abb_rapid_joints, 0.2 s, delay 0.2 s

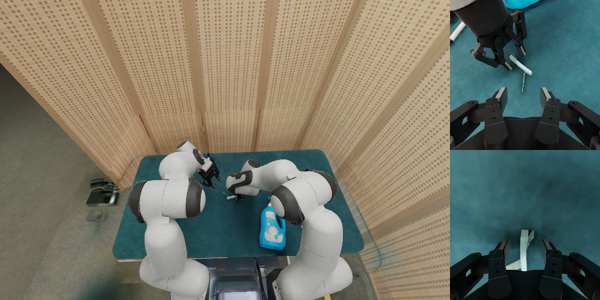R joints 16 24 12 -131 27 155 30, 459 16 26, -8 26 -96, -96 -28 0, 44. L joints -12 14 12 -126 -40 120 105, 489 139 132, -20 -51 -83, -84 53 -12, 46. Camera -89 46 1147, 63 4 -77, 3 -100 -2
T_ROB_R: MoveAbsJ [15.5,24.2,11.5,-131.4,27.1,155.3,30.2], vmax, fine, tool0;
T_ROB_R: g_MoveTo 43.5;
T_ROB_L: MoveAbsJ [-12.1,13.9,11.8,-126.3,-39.8,119.5,104.9], vmax, fine, tool0;
T_ROB_L: g_MoveTo 45.6;

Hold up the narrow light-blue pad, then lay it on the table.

T_ROB_R: MoveAbsJ [15.7,24.6,11.5,-130.9,27.0,155.3,30.3], vmax, fine, tool0;
T_ROB_R: g_MoveTo 0.4;
T_ROB_L: MoveAbsJ [-12.1,13.6,11.8,-126.6,-39.7,119.6,104.8], vmax, fine, tool0;
T_ROB_L: g_MoveTo 45.8;
